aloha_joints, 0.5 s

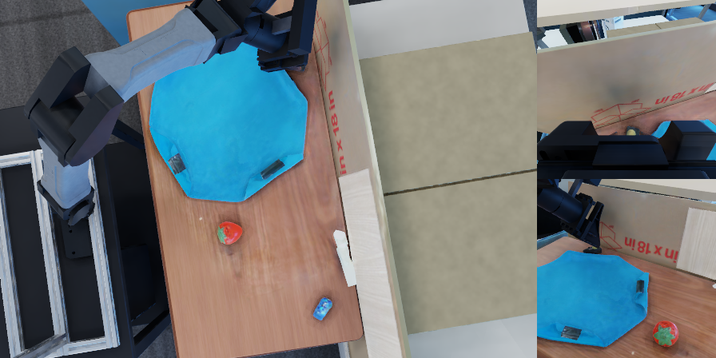R joints 33 115 81 -18 35 37, 443 196 32, 73 -22 -65, -28 -96 1, 44. Camera 347 -86 1052, 1 7 -100, 99 -16 0
[0.576, 2.016, 1.410, -0.320, 0.618, 0.648, 0.59]

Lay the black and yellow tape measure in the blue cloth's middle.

[0.549, 2.041, 1.393, -0.279, 0.582, 0.611, 0.60]
